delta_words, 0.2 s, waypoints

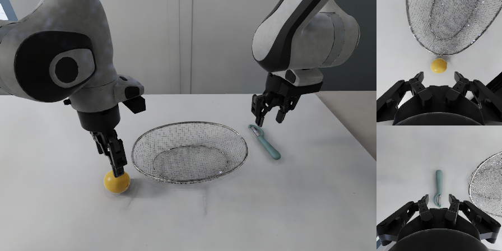R 242 389 504, 0 100 0, -96 0 -28, 57. L -174 382 335, -3 100 -8, 62 -5 -78, 85. Camera 481, 1 63 77, 100 -1 0

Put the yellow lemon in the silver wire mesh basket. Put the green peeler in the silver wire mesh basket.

R right 3 down 20 near 11 open 1 L down 21 near 1 tipaway 1
